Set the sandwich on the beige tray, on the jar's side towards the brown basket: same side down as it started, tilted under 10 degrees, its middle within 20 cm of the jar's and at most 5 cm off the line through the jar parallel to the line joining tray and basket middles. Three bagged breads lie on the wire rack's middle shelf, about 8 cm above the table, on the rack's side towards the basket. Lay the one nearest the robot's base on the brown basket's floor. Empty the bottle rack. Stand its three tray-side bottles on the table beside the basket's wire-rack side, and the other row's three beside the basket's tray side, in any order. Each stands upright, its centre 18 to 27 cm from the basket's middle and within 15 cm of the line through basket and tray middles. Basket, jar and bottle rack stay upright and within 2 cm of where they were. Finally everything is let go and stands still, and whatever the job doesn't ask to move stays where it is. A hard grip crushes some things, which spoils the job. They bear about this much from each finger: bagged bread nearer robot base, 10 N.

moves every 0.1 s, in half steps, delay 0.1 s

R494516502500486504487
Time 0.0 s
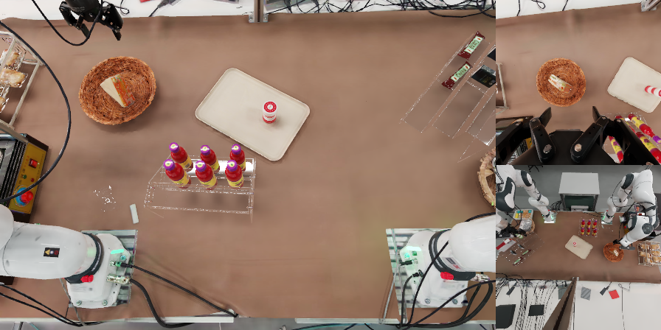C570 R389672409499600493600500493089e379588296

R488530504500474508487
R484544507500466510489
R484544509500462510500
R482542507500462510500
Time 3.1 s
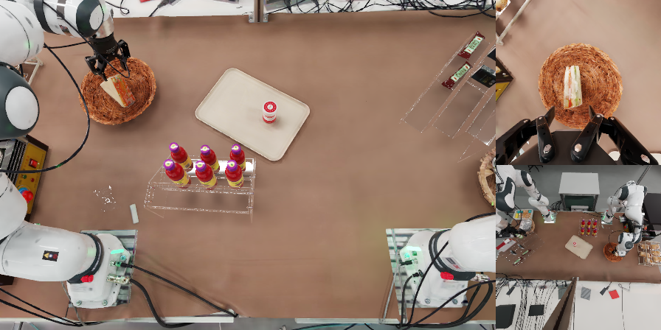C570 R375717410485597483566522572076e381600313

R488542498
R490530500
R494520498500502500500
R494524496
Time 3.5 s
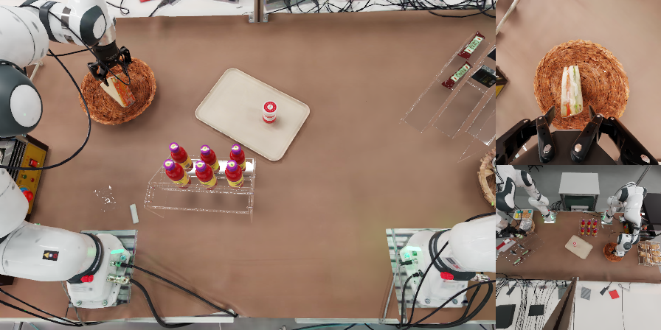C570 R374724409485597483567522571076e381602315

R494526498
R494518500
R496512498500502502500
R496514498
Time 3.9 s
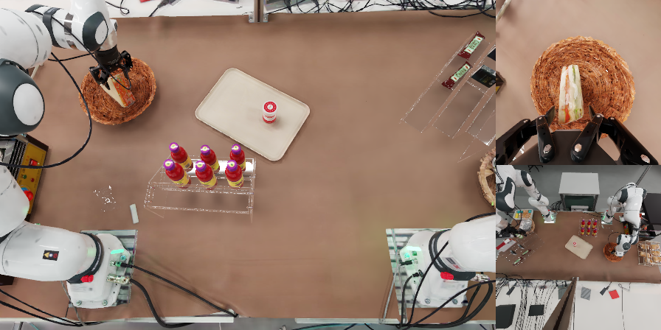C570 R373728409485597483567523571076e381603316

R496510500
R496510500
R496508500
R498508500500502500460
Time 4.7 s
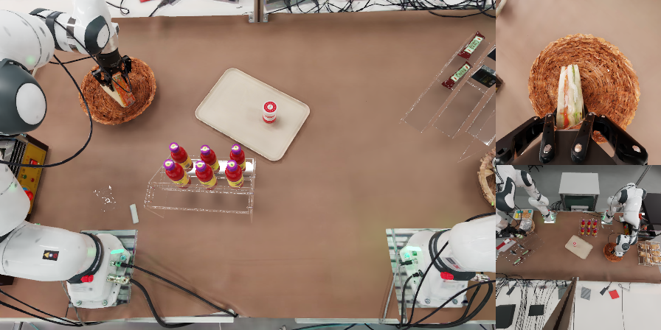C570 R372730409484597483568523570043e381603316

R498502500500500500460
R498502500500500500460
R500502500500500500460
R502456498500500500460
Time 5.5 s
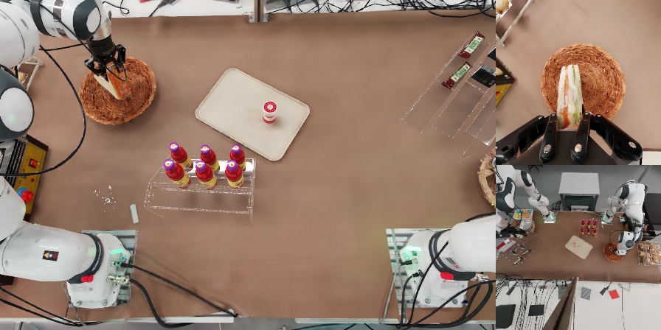C570 R379713407485598484566522572041e382598310

R576498489498494500490
R564500490500492500490
R568498489500492500490
R575496487500494500490
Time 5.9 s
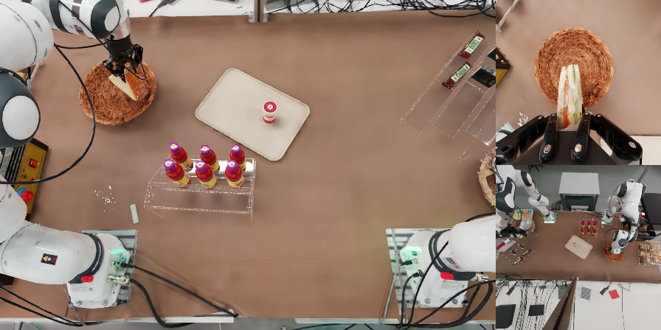C570 R392713405485597483563523574041e385597309

R572496489500494500490
R570498491500492500490
R570500489500492500490
R572498489500494500490
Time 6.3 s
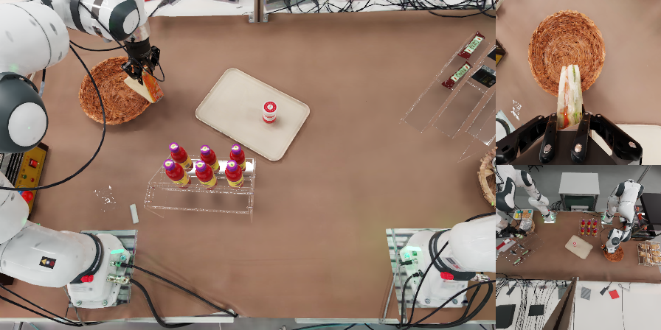C570 R409713403486597482559523577041e390598308

R572496489500494500490
R572496491498492500490
R570500491498492500490
R570500491500494500490
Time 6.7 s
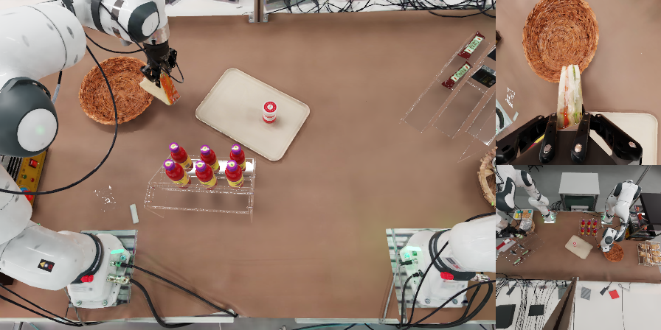C570 R424713400487597481556523580041e394599309

R572498489500494500490
R572496489500492500490
R572498491500492500490
R570500491500494500490
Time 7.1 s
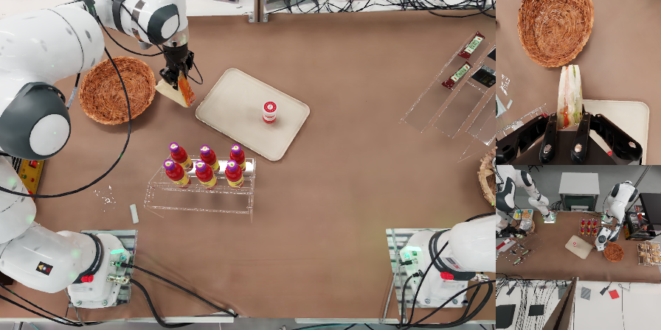C570 R438714398488597481552522583041e399602310

R572498489498494500490
R572498489498492500490
R572498491500492500490
R570498489500494500490
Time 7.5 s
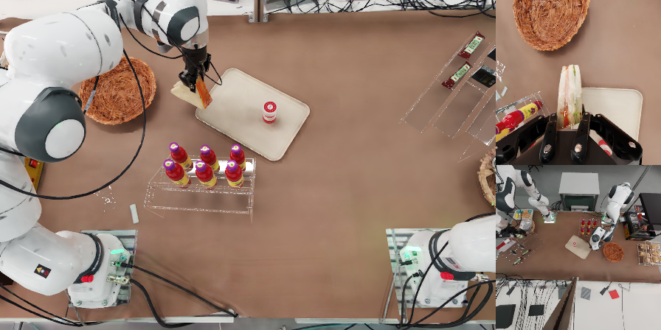C570 R453714396489597481548522585041e404605311

R573496487500494500490
R572498489498492500490
R572498491498492500490
R570506491500494500490
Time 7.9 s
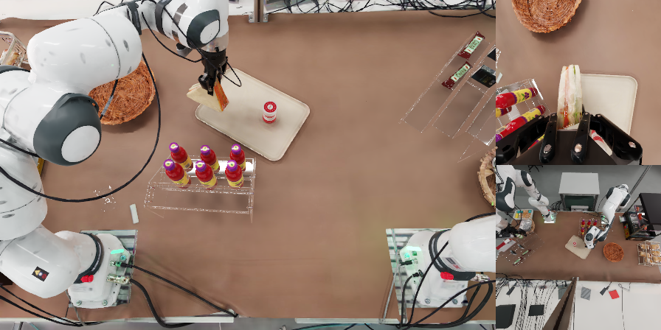C570 R468714393490597480544523587041e410610313

R570512491500494500490
R560532488
R552544494498496500490
R528532499
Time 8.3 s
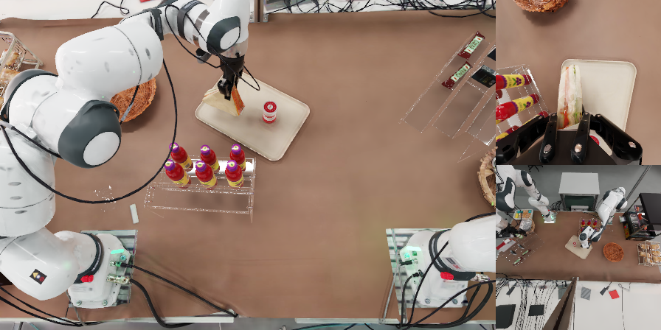C570 R480721391490597479541523588041e415616315

R516528501
R506526498
R508538498502498500490
R510530498
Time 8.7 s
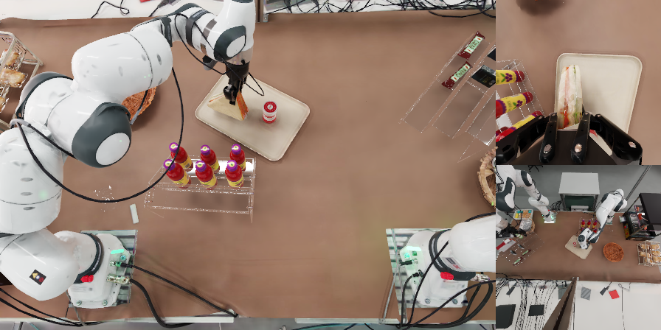C570 R482726391491597479540523589041e417620316

R506518500
R500512500
R500516502
R502516500
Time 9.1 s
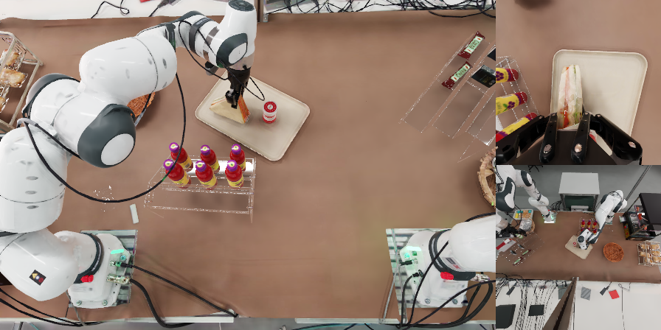C570 R482732391491597479540523589041e418622317

R502510500
R502510500
R502512500
R502510500
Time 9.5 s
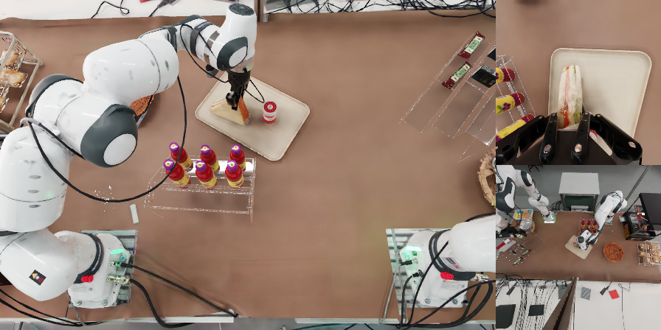C570 R483735391491597479540523589041e418623317

R502504500
hold
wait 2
R502502502500500500528
R500500502500500500528
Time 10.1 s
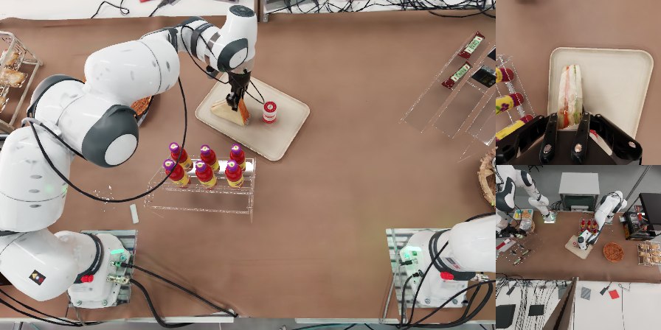C570 R483735390491597479540523589041e419624317

R506456510500500500528
R507412518500500500521
R487380520500500504511
R463390515502498510500
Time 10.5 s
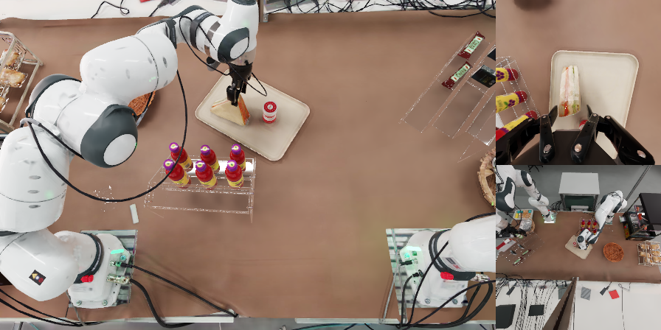C570 R484724394491598480540522589068e418622317

R442446506504498512500
R432482495505500514500
R424502489505500514500
R426500491505498514500
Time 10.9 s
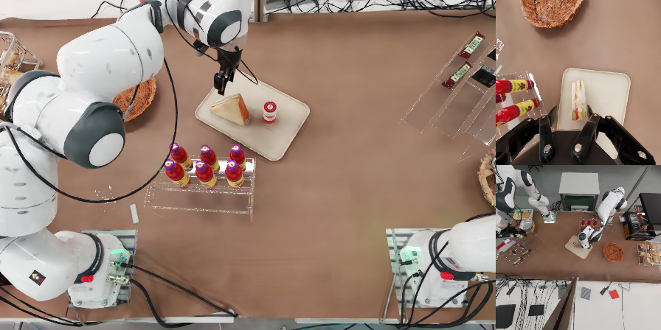C570 R470714395481597484537522590068e415614313

R426494493505498514500
R426500493505498514500
R426502491507500514500
R426500489507500514500
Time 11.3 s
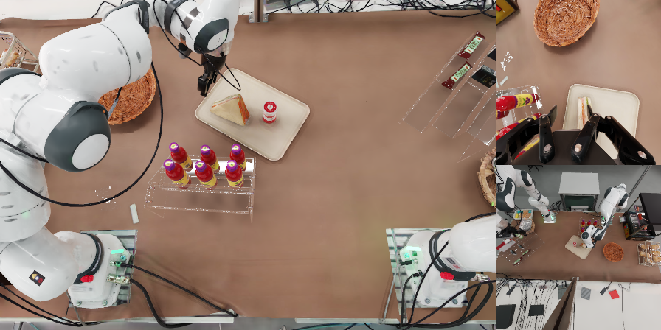C570 R455715394471595488534522591068e411608309

R426498489507498514500
R426500491506498512500
R426500493506500512500
R426500493507500514500
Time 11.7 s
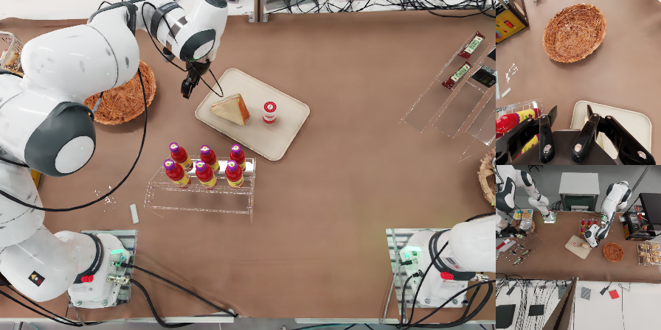C570 R442715393464593491532521592068e408603306

R426498491507498514500
R428500491505498514500
R426500491505498514500
R426500493507500514500
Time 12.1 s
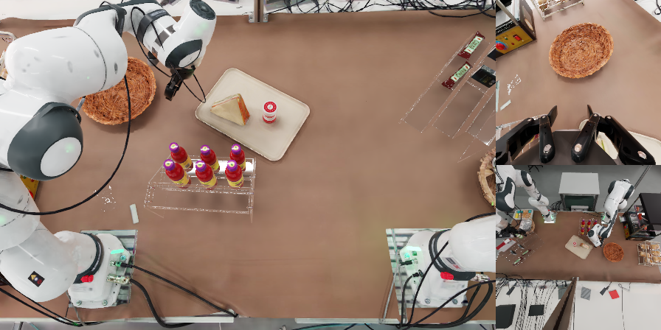C570 R424716392453588495528520594068e405599302

R428498491507500514500
R426498491507498514500
R426498493505498514500
R426500493506500512500
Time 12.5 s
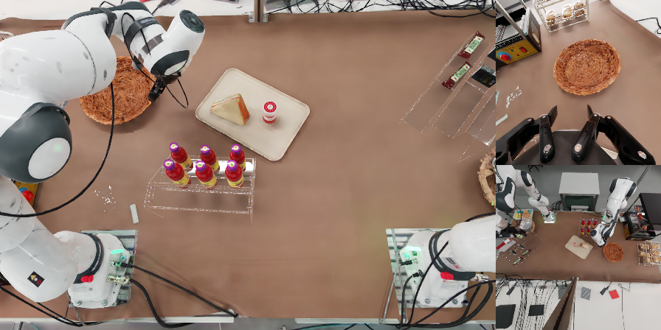C570 R409716391445583499526519595068e402596300

R428498493508500512500
R426498491507500514500
R426500491507498514500
R428500493507498514500
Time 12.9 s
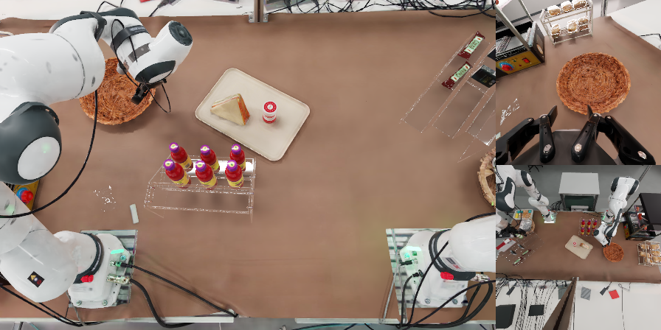C570 R394716390437577502524517596068e399594298

R428500493507500514500
R426498493507500514500
R428500493506498512500
R426498493506498512500
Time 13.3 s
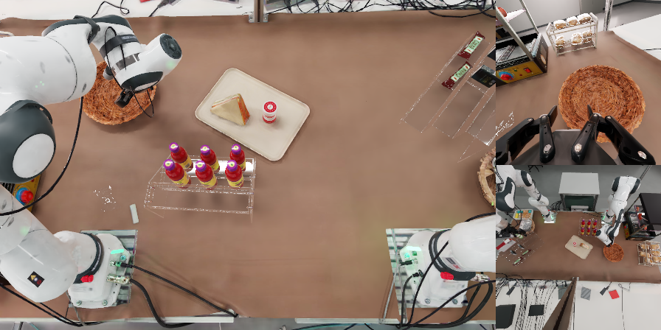C570 R379717389429571505522515597068e397593298

R426498493507500514500
R428500493507500514500
R428500493507498514500
R426498495508498512500
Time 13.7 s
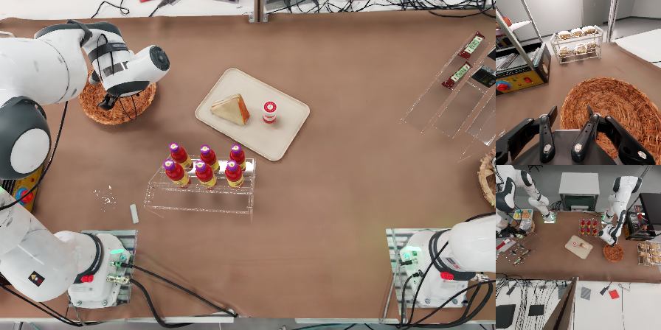C570 R366717388423564507520513597068e396592298

R426500495507500514500
R428502493507500514500
R428500495507500514500
R428502497506500512500
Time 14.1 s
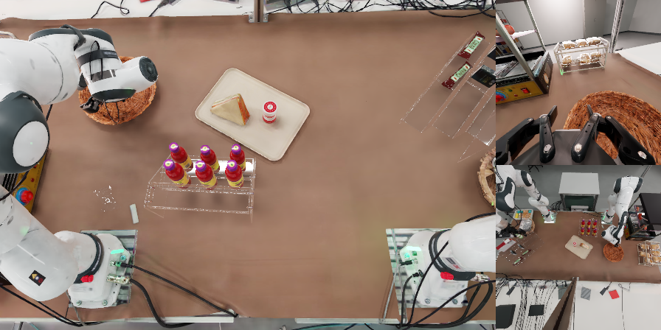C570 R349718387417554510518509598068e394593300

R426500497505498514500
R426500497507498514500
R430502495507500514500
R428502493507500514500
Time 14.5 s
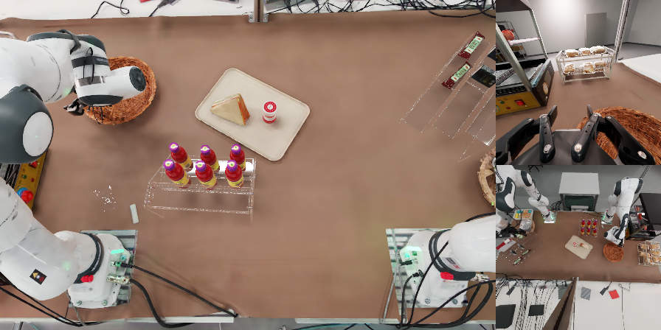C570 R335718386412545512517507598068e393595303

R426500495507498514500
R428500499507500514500
R430502499508500512500
R428502499508500510500
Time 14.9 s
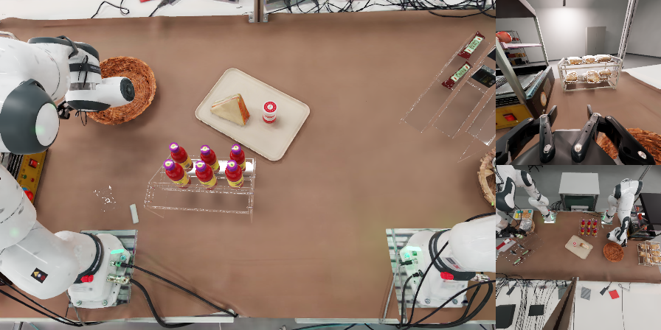C570 R320719385408536513515504599068e393598307

R426504499506498510500
R428504503506500510500
R430508505504500510500
R430508505504500508500
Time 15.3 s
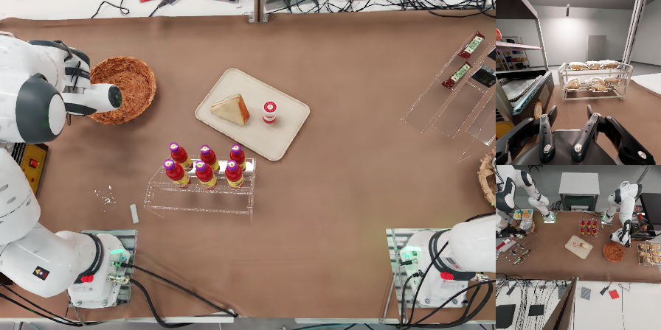C570 R305720385405529513515502599068e391602313

R428508507504500506500
R428510509504500504500
R428512507504500504500
R458506506
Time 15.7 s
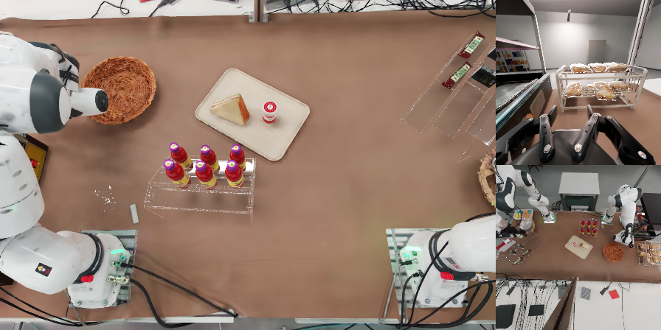C570 R290722386404526513514501599068e389607319

R466506507
R468502509
R456506506
R468508505
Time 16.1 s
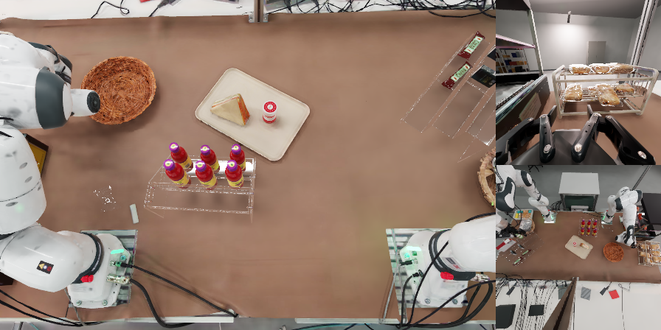C570 R282724386404525514514501599068e386610322

R480502505
R484500507
R478502503
R480504503
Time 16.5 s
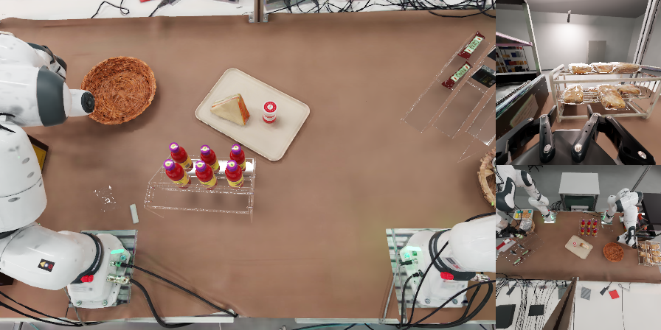C570 R279725387404525514514501599068e385612324

R484502505
R486500505
R484502503
R484502501
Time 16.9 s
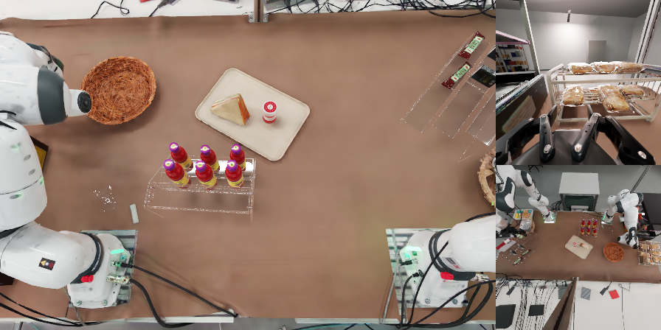C570 R276726387404525514514501599068e383613325

R492500504e484500501
R498498504e486498499
R500496502
R498494500
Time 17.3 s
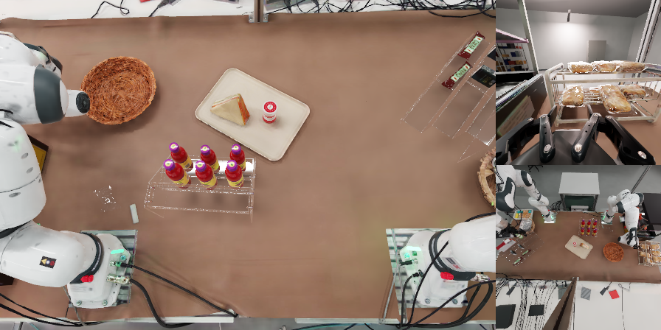C570 R275726388404525514514500599068e381614325

R498494500
R498494500
hold
hold
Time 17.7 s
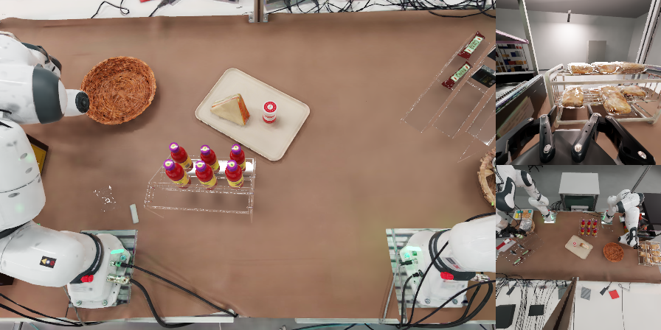C570 R274726388404525514514500599068e381613325

hold
hold
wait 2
R480502503
R460502506
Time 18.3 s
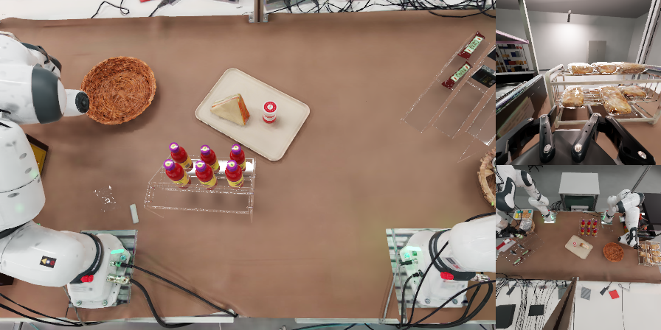C570 R274726388404525514514500599068e381613325

R462504509
R470508509
R480506509
R474508507
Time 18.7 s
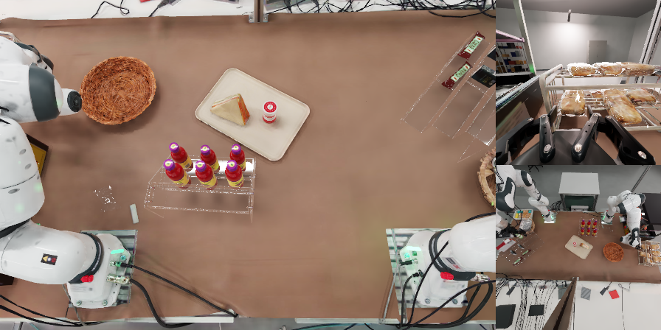C570 R267726389404525514514500599068e377615327

R480506503e476504503
R486504505e474500499
R490502506
R484504503
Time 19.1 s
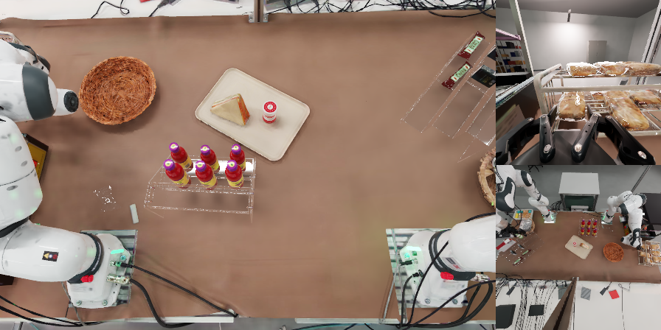C570 R264727389404525514514500599068e374616327

R486506505
R486506505
R488504506
R490504504e478500499
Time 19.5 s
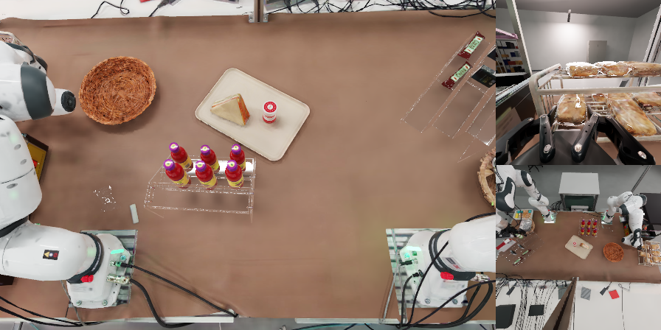C570 R261728390404525514514500599068e371617328

R494502504e478498497
hold
hold
R504502504
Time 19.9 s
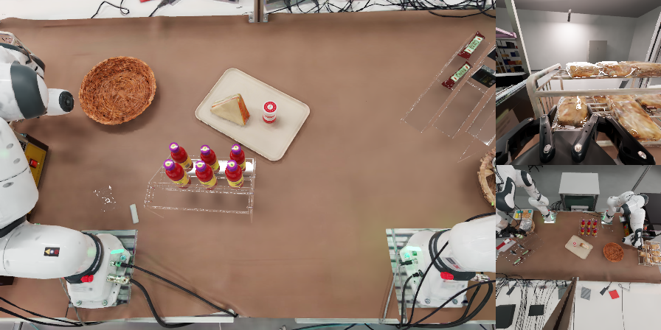C570 R260728390404525514514500599068e369617327

hold
hold
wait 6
R500500500500500502495
R500500500500500502495
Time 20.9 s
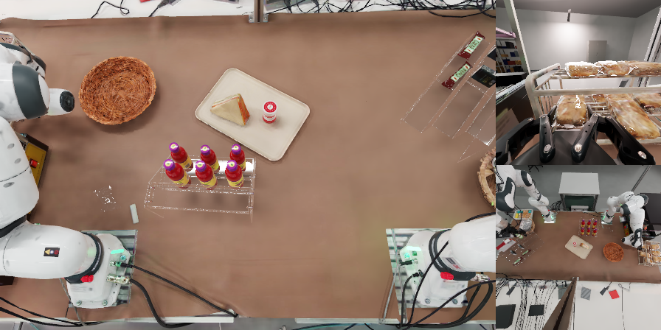C570 R260728390404525514514500599067e369617328

hold
hold
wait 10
R516488497
R532478495
